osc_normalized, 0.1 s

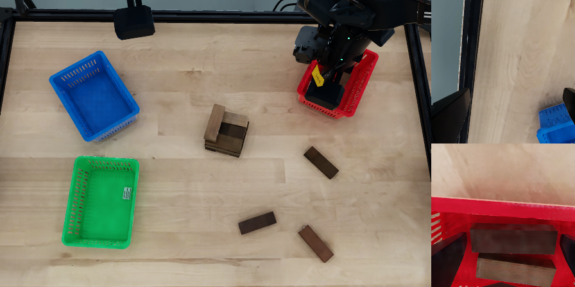R 225 -229 23, 0 0 -100, 91 -41 0, 79. L 313 145 112, 1 -2 -100, -98 -18 -1, 79. Camera -118 16 708, 29 -3 -96, -1 -100 3

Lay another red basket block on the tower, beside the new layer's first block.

[0.001, 0.001, 0.006, 0.000, 0.000, 0.000, -0.46, 0.000, 0.000, 0.000, 0.000, 0.000, 0.000, -1.00]
